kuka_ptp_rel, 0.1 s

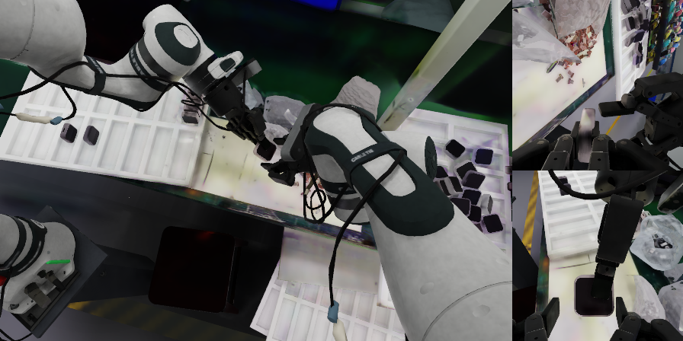R joints -1 25 32 -117 53 142 -115, 497 42 171, -12 71 -69, 99 16 0, 66. L joints -17 20 4 -123 -74 118 37, 508 73 166, -10 -83 -54, 10 -55 83, 16. Camera 245 -95 853, 27 20 -94, 58 -81 0

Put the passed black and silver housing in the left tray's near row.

R: PTP_REL {A1 -0.03, A2 -0.89, A3 -1.84, A4 0.13, A5 -3.26, A6 -1.41, A7 3.56}
R: GRIP(65.6)
L: PTP_REL {A1 0.21, A2 -2.58, A3 1.15, A4 -2.60, A5 3.81, A6 1.39, A7 -3.03}
L: GRIP(0.3)
